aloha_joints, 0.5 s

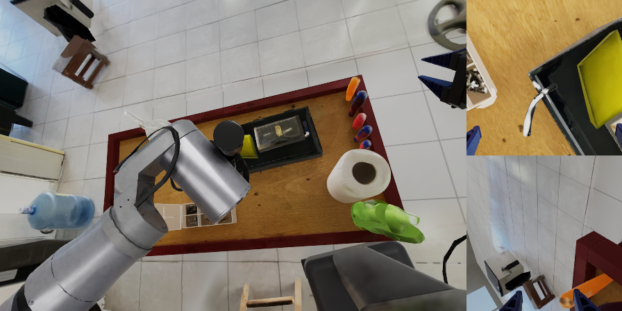R joints -9 -2 -16 -137 -22 82 -3, 444 -229 165, 82 10 -57, -58 9 -81, 39. L joints -88 87 -74 -126 81 83 -31, 368 289 191, 28 22 -93, 82 -56 11, 98. Camera 208 138 703, 33 20 -92, -25 -92 -29
[-1.533, 1.519, -1.295, -2.193, 1.406, 1.448, -0.543, 0.95, -0.160, -0.032, -0.274, -2.397, -0.385, 1.434, -0.061, 0.38]

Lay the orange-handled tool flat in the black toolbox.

[-1.487, 1.728, -1.312, -2.211, 1.449, 1.388, -0.195, 1.00, -0.199, -0.094, -0.275, -2.343, -0.447, 1.463, 0.334, 0.37]
